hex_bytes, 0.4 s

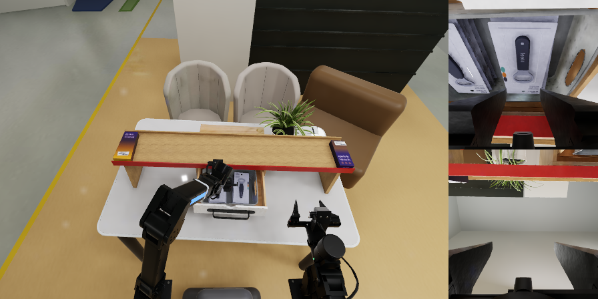R 320 744 369, 0 3 100, -100 2 0, 84. L -3 885 530, 6 83 55, -100 3 6, 42. Camera 1095, 2 77 63, 100 -3 0

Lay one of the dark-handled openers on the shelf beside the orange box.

80080080080080080000087280782E80780E8087BF
